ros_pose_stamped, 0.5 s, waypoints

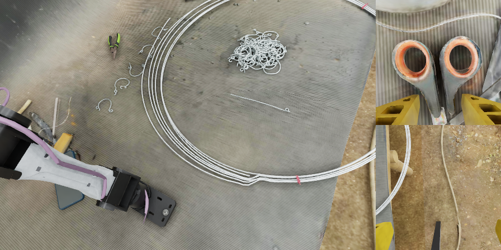R 276 -336 306, 46 0 -89, -1 -100 0, 94. L -43 655 36, 2 47 -88, 100 -3 1, 38. Camera 53 14 568, 29 40 -87, 47 -85 -24
right_pose: {position: {x: 0.2757, y: -0.3360, z: 0.3062}, orientation: {x: 0.972, y: -0.007, z: 0.235, w: 0.001}}
right_gripper: {position: 0.0944}
left_pose: {position: {x: -0.0427, y: 0.6553, z: 0.0359}, orientation: {x: -0.695, y: -0.677, z: -0.177, w: 0.166}}
left_gripper: {position: 0.0383}

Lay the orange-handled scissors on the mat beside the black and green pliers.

right_pose: {position: {x: 0.2757, y: -0.3360, z: 0.3062}, orientation: {x: 0.972, y: -0.006, z: 0.235, w: 0.000}}
left_pose: {position: {x: -0.0407, y: 0.6594, z: 0.0456}, orientation: {x: -0.687, y: -0.673, z: -0.198, w: 0.190}}
left_gripper: {position: 0.0000}
